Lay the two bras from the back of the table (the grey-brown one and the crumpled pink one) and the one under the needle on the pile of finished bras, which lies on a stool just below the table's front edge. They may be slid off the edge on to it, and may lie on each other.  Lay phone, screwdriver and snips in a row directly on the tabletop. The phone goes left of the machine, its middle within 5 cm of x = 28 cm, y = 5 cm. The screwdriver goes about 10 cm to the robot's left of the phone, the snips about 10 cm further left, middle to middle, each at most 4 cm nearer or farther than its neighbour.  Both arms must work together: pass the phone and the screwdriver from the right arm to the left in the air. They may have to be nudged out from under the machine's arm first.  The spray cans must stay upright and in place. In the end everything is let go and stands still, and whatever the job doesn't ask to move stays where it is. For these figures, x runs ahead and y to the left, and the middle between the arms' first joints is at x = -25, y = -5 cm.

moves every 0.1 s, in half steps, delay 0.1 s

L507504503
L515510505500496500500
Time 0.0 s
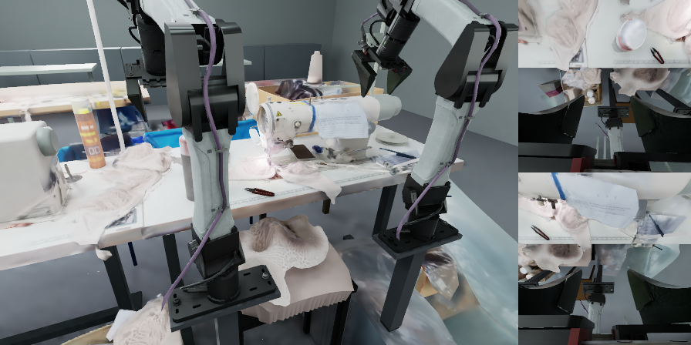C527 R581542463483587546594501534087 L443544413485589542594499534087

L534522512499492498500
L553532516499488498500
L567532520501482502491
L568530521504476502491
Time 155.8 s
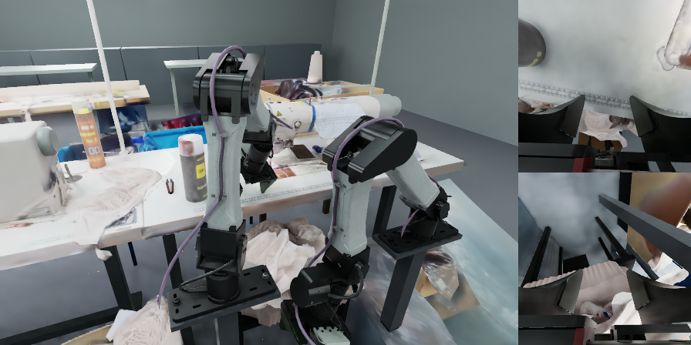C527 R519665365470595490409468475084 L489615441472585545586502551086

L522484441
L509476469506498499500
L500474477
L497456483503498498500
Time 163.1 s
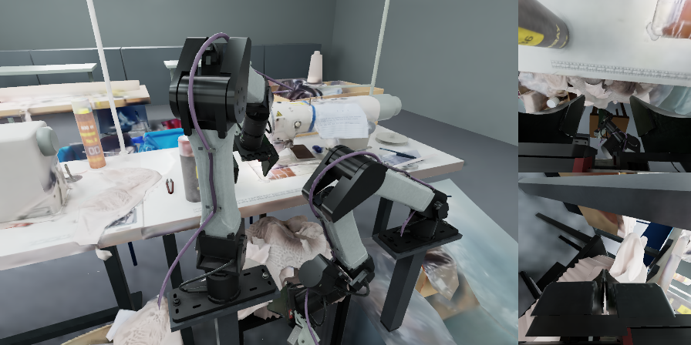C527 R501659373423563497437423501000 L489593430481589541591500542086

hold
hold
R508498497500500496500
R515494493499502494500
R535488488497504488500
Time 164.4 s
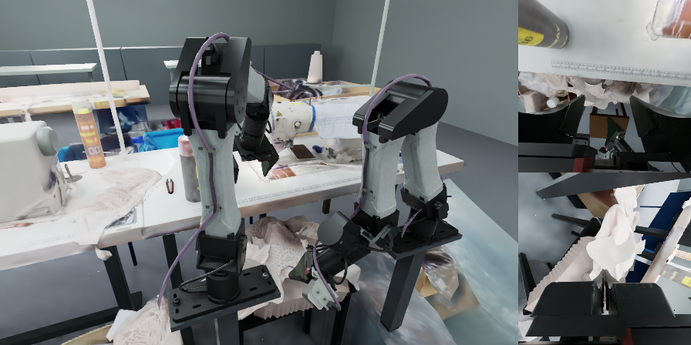C527 R515635380427569501433429524000 L489593430481589541591500542086

R601482571478536462500
R594494566479540466500
R584502558480542472500
R577508551480542475500
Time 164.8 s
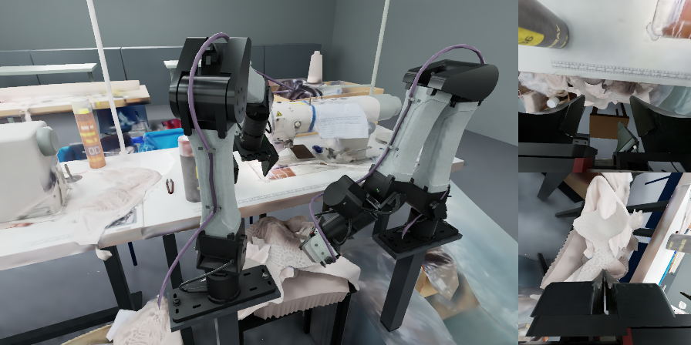C527 R522623391429570507440434546000 L489593430481589541591500542086

R572506551478544481500
R566496553479548485500
R562492551478548488500
R561492552479548489500
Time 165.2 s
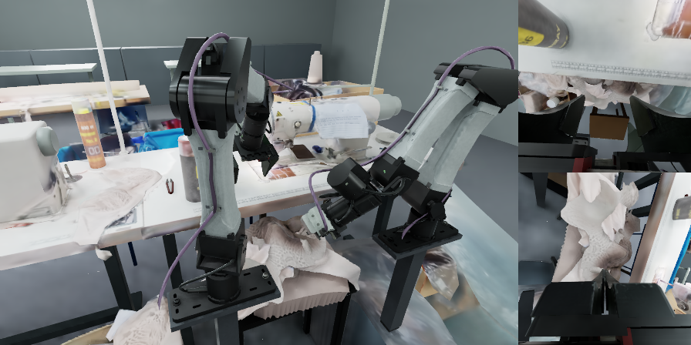C527 R527617399429569515455440566000 L489593430481589541591500542086

R557490554479550489500
R552484553480550491500
R547478553481552493500
R541468550481552496500
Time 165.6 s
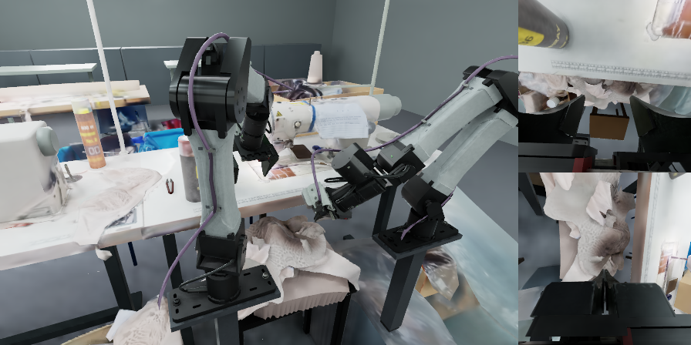C527 R533613407432569524476447581000 L489593430481589541591500542086

R539466551480552498500
R540470553479550501500
R543474553480550503500
R543480553483548506514
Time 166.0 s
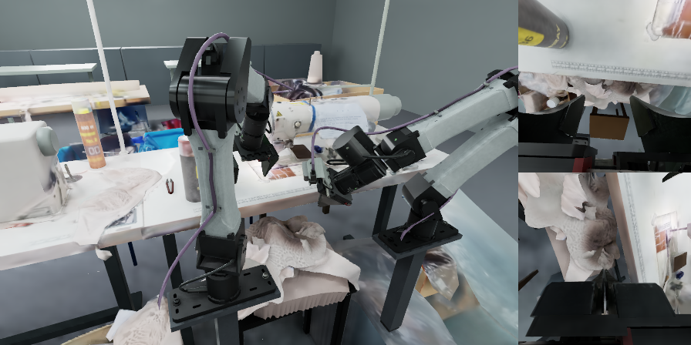C527 R535607415434567535499453588000 L489593430481589541591500542086

R539480551483546511508
R536484550486544516509
R535486551489544521500
R535492549490542522508
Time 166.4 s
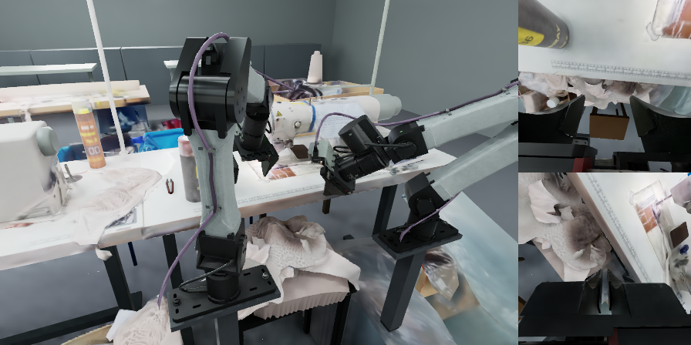C527 R541602426439562549530461587009 L489593430481589541591500542086

R536502550492542524506
R531502554491540527510
R525496555493540530507
R518490555495538534510
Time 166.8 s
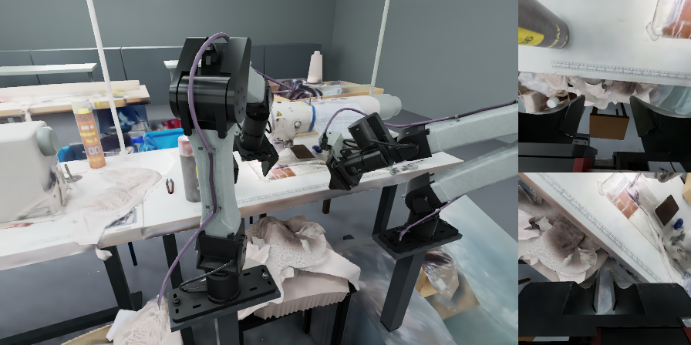C527 R548601434445557561552467579018 L489593430481589541591500542086

R514488553496536535506
R515488554496536538509
R513486555496536538506
R513490565498534539509
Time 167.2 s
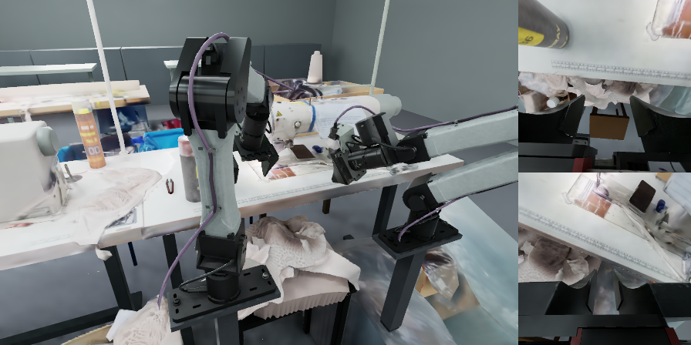C527 R554600444453549574575477562029 L489593430481589541591500542086

R511496574500532538506
R501500554499520529500
R495500555504512526500
R488496557508506524500
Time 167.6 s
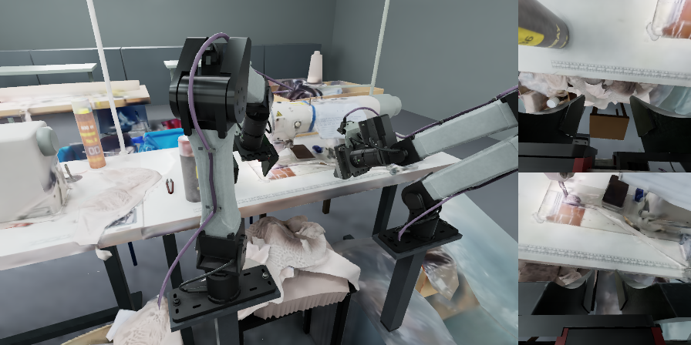C527 R560601454465544583590490543038 L489593430481589541591500542086

R493498564510506520500
R490500549508502516500
R485494540510498515500
R484486538511498514500
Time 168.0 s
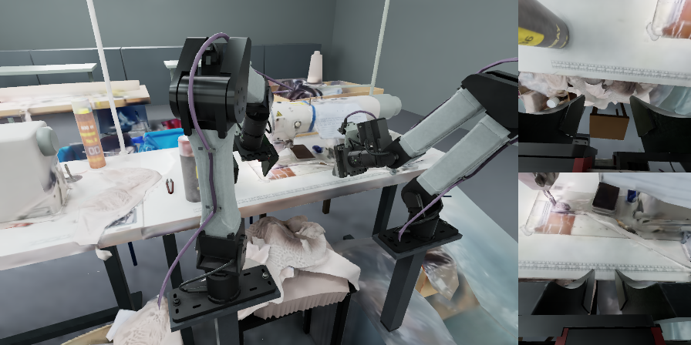C527 R561604462469542585593495536038 L489593430481589541591500542086

R488494534507498512500
R490496530505498508500
R489494528505496508500
R487494525505496508500
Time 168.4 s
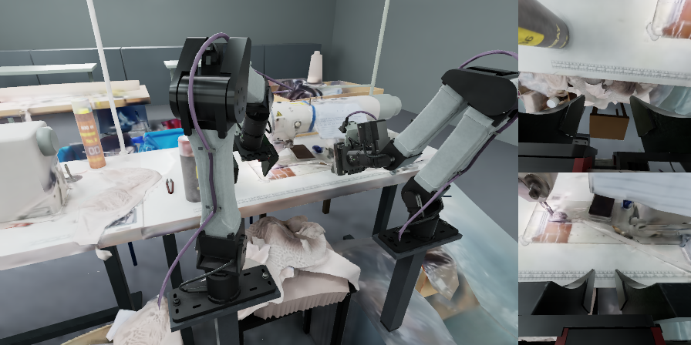C527 R562604467470537588594497533038 L489593430481589541591500542086

R487494525504496507500
R487494525504496507500
R488494526504496507500
R486492523504494507500
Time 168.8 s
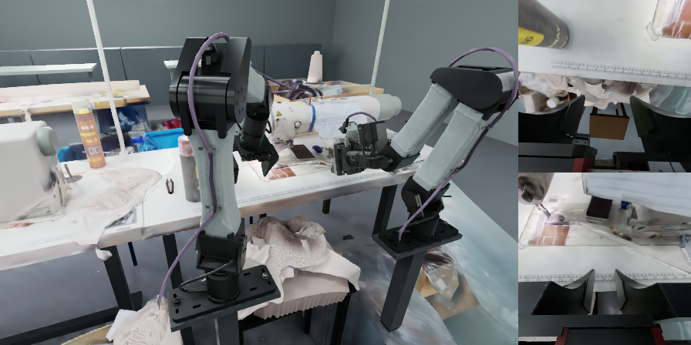C527 R562605469471536589595498532038 L489593430481589541591500542086

R484488520504494507500
R483486515504494507500
R484488512503494505500
R484492512500494504500
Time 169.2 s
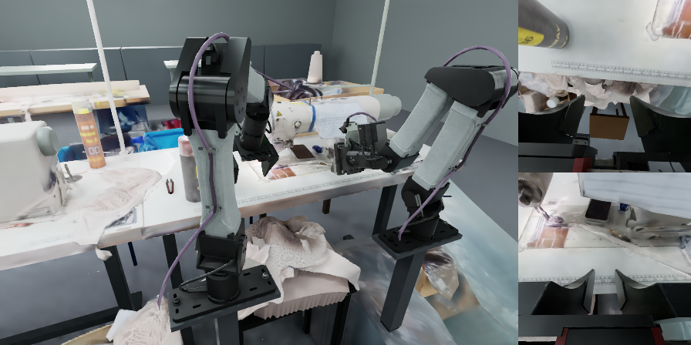C527 R562605470471535589595499532038 L489593430481589541591500542086

R484494512500494504500
R488494510500494504500
R493496507
R495496503
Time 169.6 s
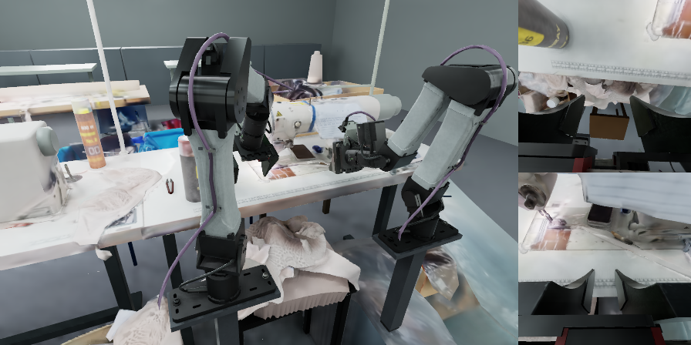C527 R561604471469534589594500533038 L489593430481589541591500542086

R497498502
hold
hold
hold
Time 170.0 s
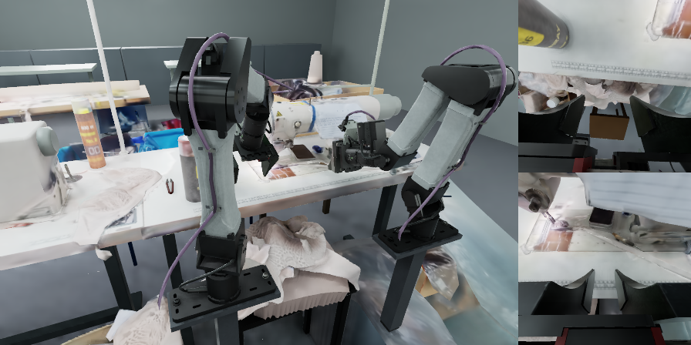C527 R560604471467533588594501535038 L489593430481589541591500542086

hold
R501500502502498492462
R502500503505496485462
R504500507508490471480
R505502508509486459500
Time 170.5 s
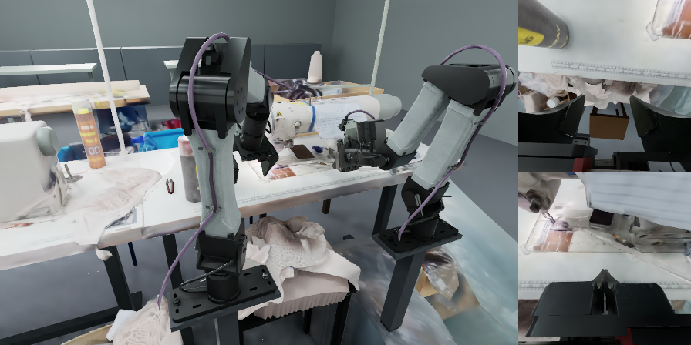C527 R560603472467533588594499535000 L489593430481589541591500542086

R506504510513482449500
R509510506512480443500
R511518503508480438500
R510518501508478438500
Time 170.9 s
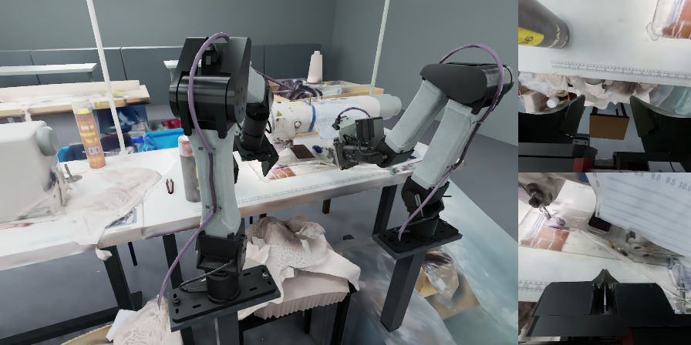C527 R560601475467531589590482540000 L489593430481589541591500542086

R508518502507478436500
R512522500506478435500
R510522501506478435500
R512522500506480435500
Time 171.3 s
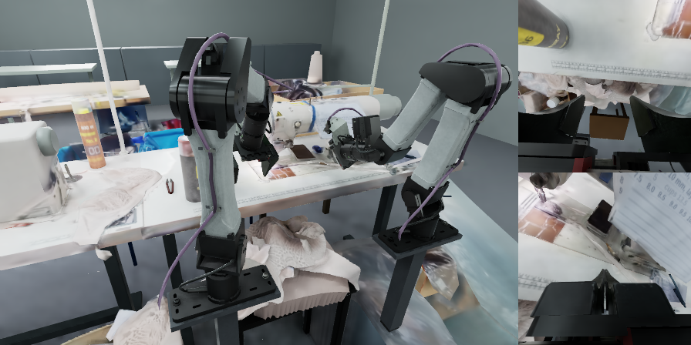C527 R561600477466533588576455547000 L489593430481589541591500542086

R510522501507480436500
R510520501509478435500
R514518503509480435500
R513516506509480435500
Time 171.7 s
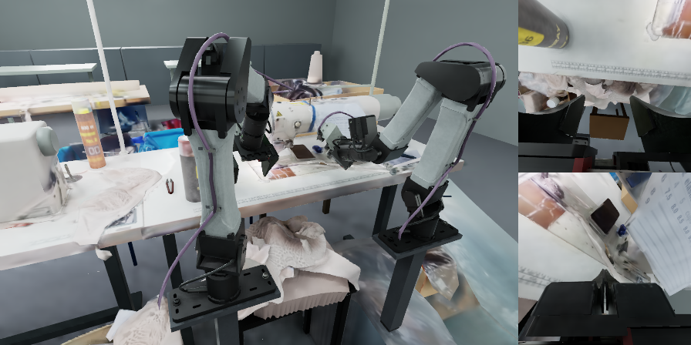C527 R561601479465536586557435551000 L489593430481589541591500542086

R510520512511480434500
R508526521511480434500
R507530531512480436500
R503520543517480440500
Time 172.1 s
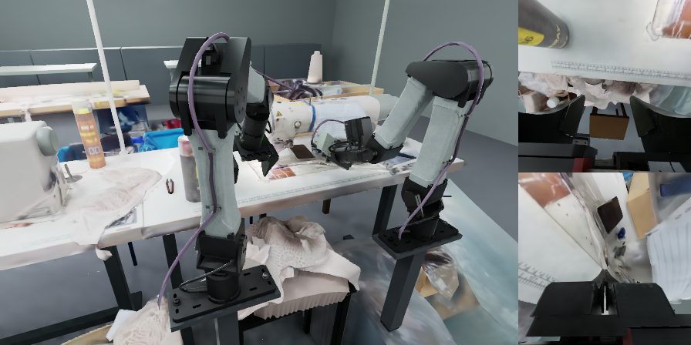C527 R561604481466542584532421553000 L489593430481589541591500542086

R502510553521478442500
R500506557523476443500
R498504560521480451500
R493504561518482458500
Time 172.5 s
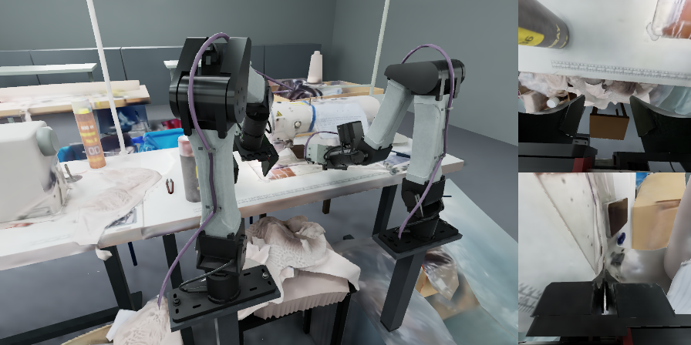C527 R560608489468545583505413549000 L489593430481589541591500542086

R488504567513484468500
R487504565510488478500
R488506548507492484500
R488512534501492487500
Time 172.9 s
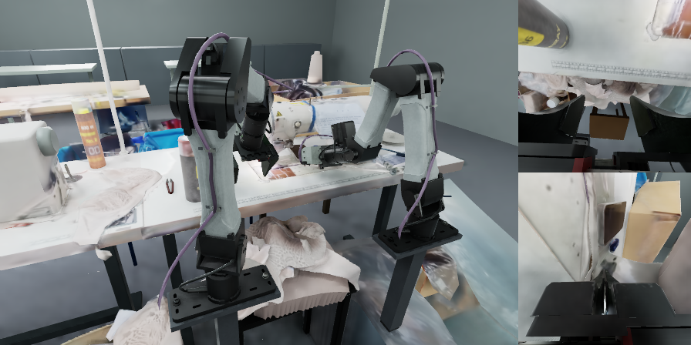C527 R559609499469544585492410543000 L489593430481589541591500542086

R490518525497494488500
R491520527495494489500
R496522517494496490500
R501536502488496489500
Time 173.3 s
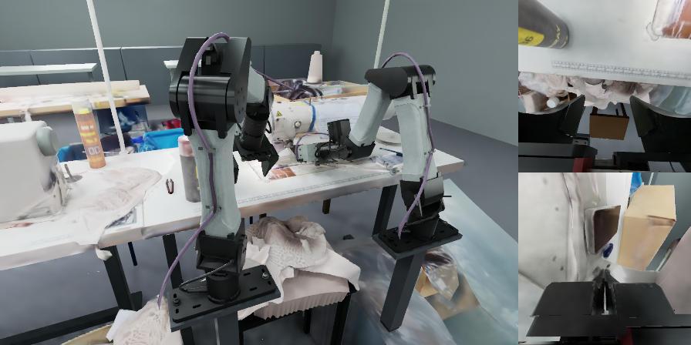C527 R556607507469541586490409539000 L489593430481589541591500542086

R504546491483496487500
R504552488482496486500
R504550488482496486500
R506550487480498487500
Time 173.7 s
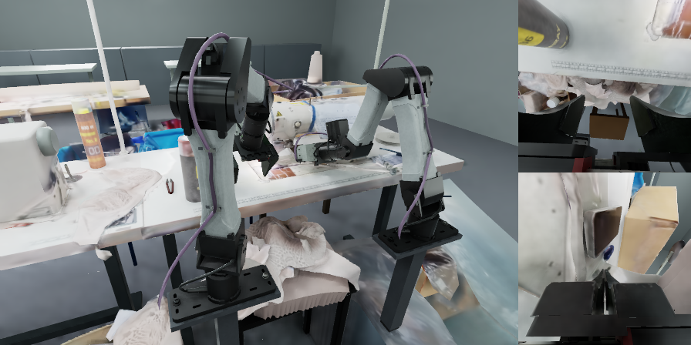C527 R555609508468542585489410541000 L489593430481589541591500542086

R506550487480498487500
R506546487483498487500
R508542486484498489500
R507538484485498488500
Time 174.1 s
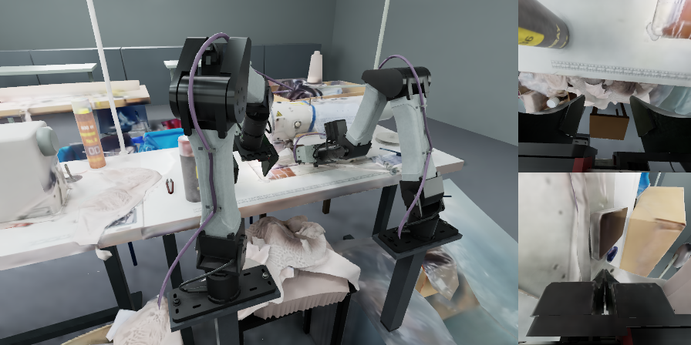C527 R555611509469546583487411544000 L489593430481589541591500542086

R508534486486498490500
R508532486486498490500
R506530487489498490500
R506526487490498492500
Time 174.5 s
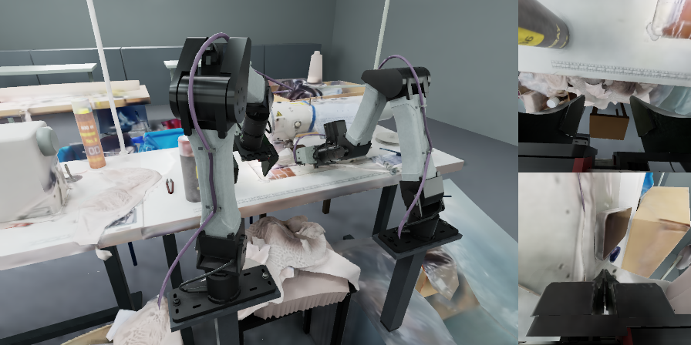C527 R556613508470548582486412546000 L489593430481589541591500542086

R504520491493498493500
R503512493495498496500
R502506496
R501504497
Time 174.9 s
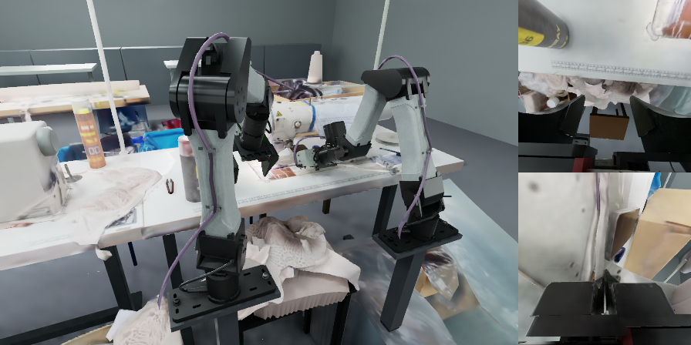C527 R556615507470551581483414548000 L489593430481589541591500542086

R501504497
R501504497
R501504497
R501504497
R501504497
R501504497
R501504497
R501504497
R501504497
R502504496
R501504497
R501504497
R501504497
R502504496
R501504497
R499504491
R497504483
R491504468
R488506451496500498500
R492506439493502497500
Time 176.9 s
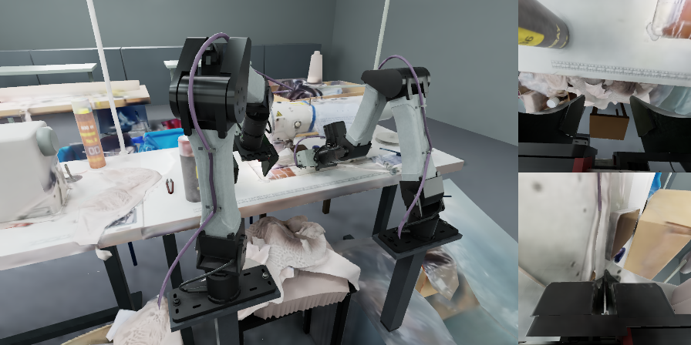C527 R556615506470552580482414549000 L489593430481589541591500542086

R496506434493504497500
R509506435492506498500
R520504438492508498500
R529504441491508496500
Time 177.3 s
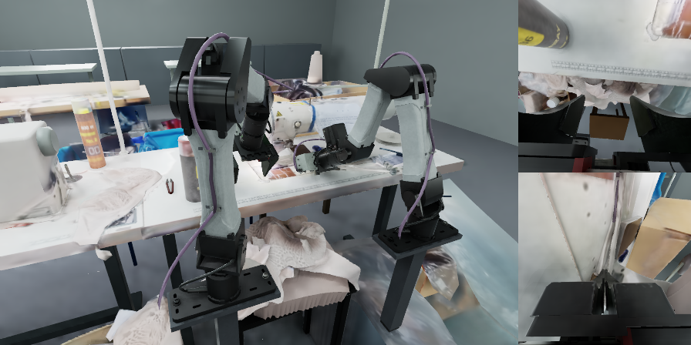C527 R554616497468555578480416551000 L489593430481589541591500542086

R536502444492508495500
R542502450492506495500
R546500457493506497500
R543498466496506498500
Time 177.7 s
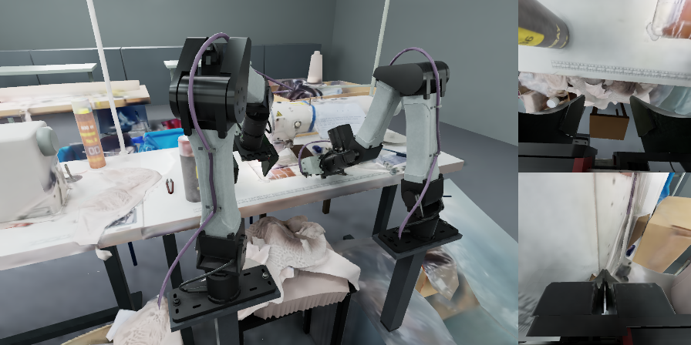C527 R558616489470559575479419555000 L489593430481589541591500542086

R542494476
R523484488
R512478493503502505500
R501460494505504508500
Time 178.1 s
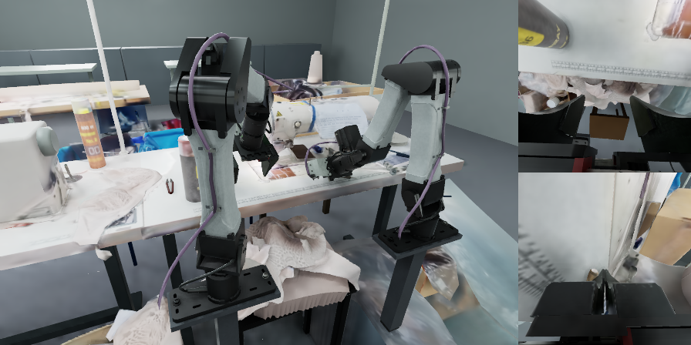C527 R564617485473562574479422558000 L489593430481589541591500542086

R497444495507508515500
R495436496509516525500
R492438495510522534500
R494452494508530542500
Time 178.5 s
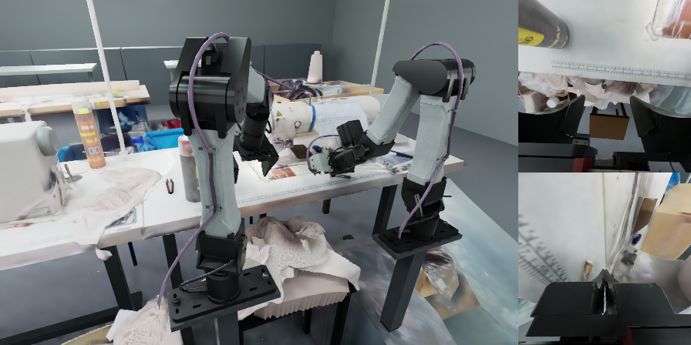C527 R565613484473562574485422560000 L489593430481589541591500542086

R494462490506534548500
R494466490507536552500
R495460492510538553500
R494452499513542555500
